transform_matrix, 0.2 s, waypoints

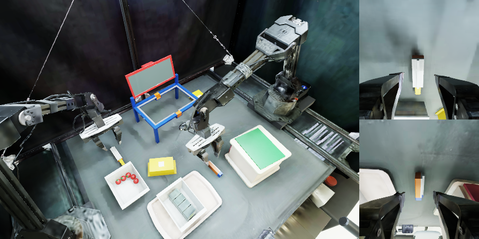R -32 -32 52, -35 -2 -94, 5 -100 0, 46. L 242 238 52, -24 -2 -97, 5 -100 1, 46. Camera -246 265 681, 53 -38 -76, -59 -81 0
right matrix: 0.935 0.053 -0.350 -0.032 0.051 -0.999 -0.017 -0.032 -0.350 -0.002 -0.937 0.052; gripper: 0.046
left matrix: 0.968 0.054 -0.244 0.242 0.051 -0.999 -0.019 0.238 -0.245 0.006 -0.970 0.052; gripper: 0.046

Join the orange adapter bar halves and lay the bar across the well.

right matrix: 0.935 0.052 -0.351 -0.033 0.051 -0.999 -0.015 -0.032 -0.351 -0.004 -0.936 0.052
left matrix: 0.968 0.052 -0.245 0.242 0.049 -0.999 -0.018 0.238 -0.246 0.005 -0.969 0.052; gripper: 0.047
